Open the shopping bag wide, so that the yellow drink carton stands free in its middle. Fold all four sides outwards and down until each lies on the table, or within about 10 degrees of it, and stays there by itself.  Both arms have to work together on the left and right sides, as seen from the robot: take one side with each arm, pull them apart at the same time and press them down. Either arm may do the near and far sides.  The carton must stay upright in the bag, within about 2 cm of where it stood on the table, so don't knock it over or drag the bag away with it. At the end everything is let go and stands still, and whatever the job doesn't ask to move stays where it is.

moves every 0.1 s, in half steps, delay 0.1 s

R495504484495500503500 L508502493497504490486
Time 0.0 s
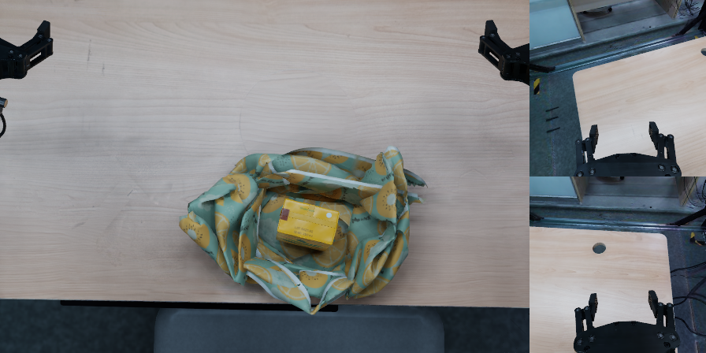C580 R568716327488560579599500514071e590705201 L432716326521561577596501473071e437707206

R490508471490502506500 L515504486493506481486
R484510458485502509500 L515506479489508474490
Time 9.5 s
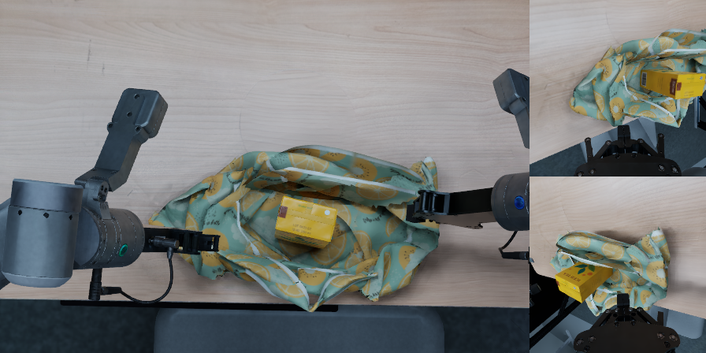C580 R540743280445584501583554487000e622685213 L479741271539592508591462486000e392666218

R448502518499496505500 L563504476500500496500
R448502518499496505500 L563504476499498494500
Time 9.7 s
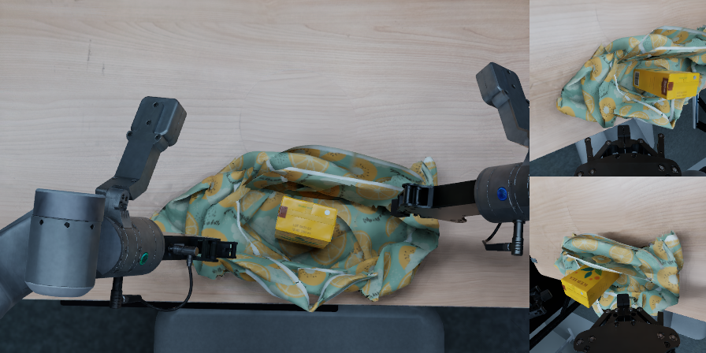C580 R536743281444583500582556488000e620686217 L485742269540591508591461487000e394670219

R445508517 L565508480
R439512516 L573512482
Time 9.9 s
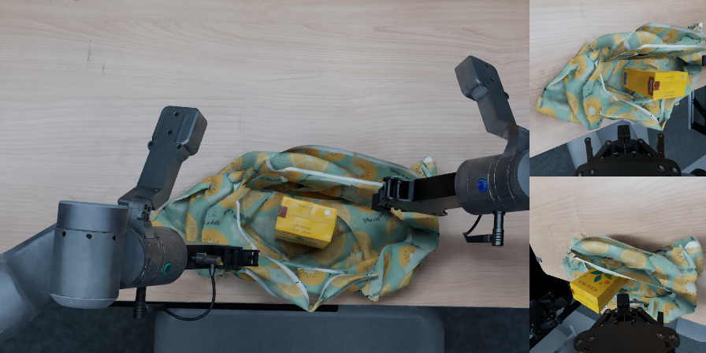C580 R530744283443582499581557488000e617689220 L491743267541591508591460488000e397675220

R436512513e465520535 L577512481
R462506507e486504527 L546506491
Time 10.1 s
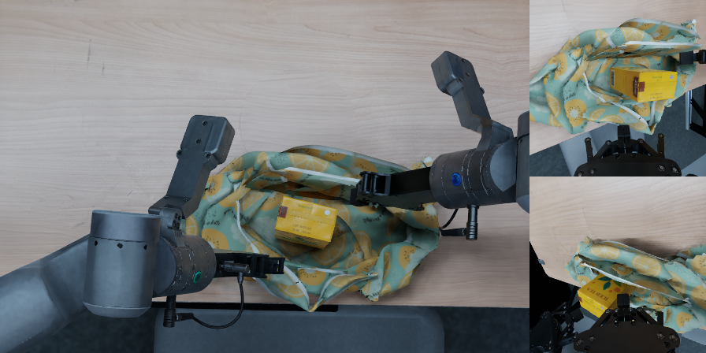C580 R524745284442582499581557488000e613692223 L498744265542591508591459488000e401680222

R466512506 L543514493
R459524509 L551524495
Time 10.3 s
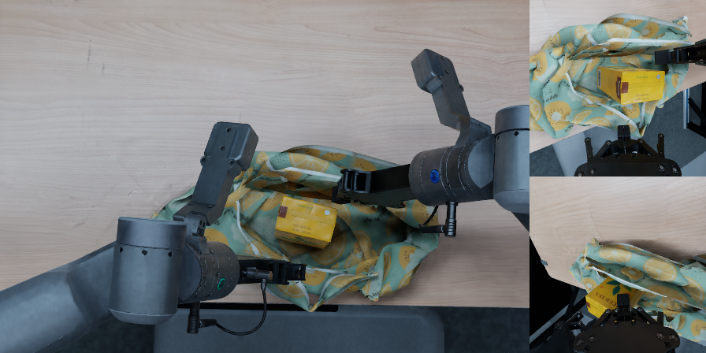C580 R520746285442582499581557488000e611693225 L503745264542590508590459488000e405685223

R454528505 L555532490
R465530505 L541536494
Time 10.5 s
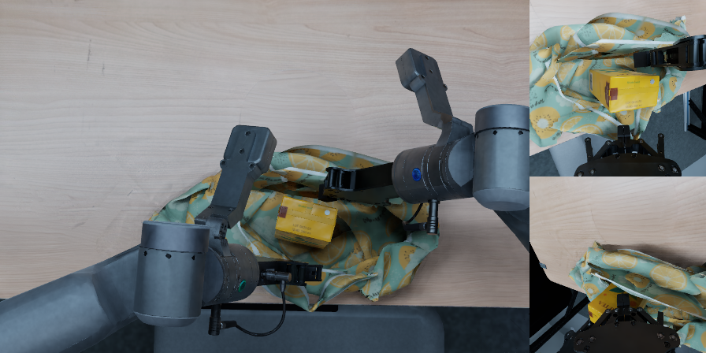C580 R516748286442582499581557488000e608695227 L508747263542590508590459488000e409689224

R485526514 L517532485
R497520523 L504526472
